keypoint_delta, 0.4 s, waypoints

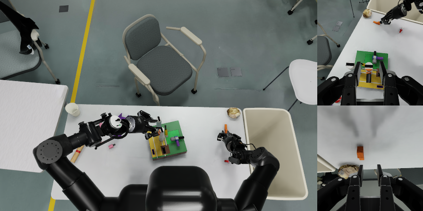R 403 1302 397, 3 74 67, -100 -2 6, 29. L -13 1002 345, 66 72 23, 33 1 -94, 37. Camera 1372, 0 91 41, 100 0 0

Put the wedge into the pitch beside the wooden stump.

R504511501505497500514500501 L499498501501502497498501505
